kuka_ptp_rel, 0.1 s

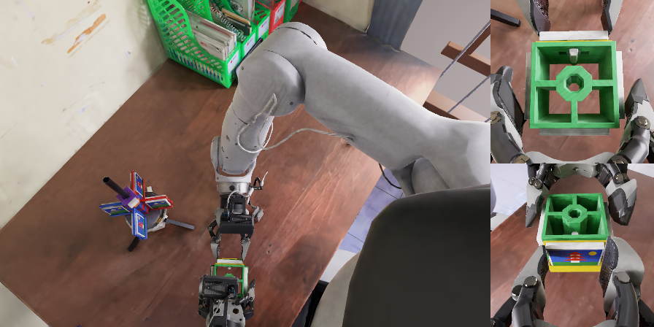R joints -163 75 95 -87 -33 -12 -69, 286 -69 125, -28 91 -31, 95 31 3, 54. L joints 76 -50 -37 -118 66 -16 -32, 271 -20 105, 27 -76 -60, -95 -30 -4, 101. Camera 229 -14 903, 12 -34 -93, -94 -34 0

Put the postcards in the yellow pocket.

R: PTP_REL {A1 0.02, A2 0.03, A3 0.03, A4 -0.01, A5 0.04, A6 -0.10, A7 0.06}
R: GRIP(19.8)
L: GRIP(61.6)
